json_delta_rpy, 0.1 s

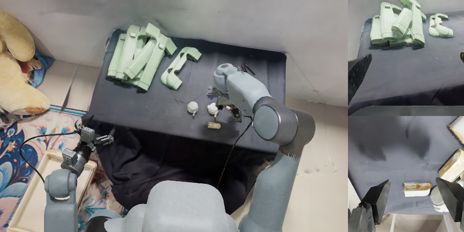R 544 -235 66, -2 -39 -92, 100 -2 -1, 59. L 421 328 161, 94 -26 -24, -27 -96 -1, 101. Camera -5 26 1168, 42 3 -91, 10 -100 2

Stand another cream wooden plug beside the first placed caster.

{"right": {"position": {"x": 1.1, "y": -4.2, "z": -0.8}, "rotation": {"roll": -0.8, "pitch": -0.2, "yaw": -0.1}, "grip": 0.66}}
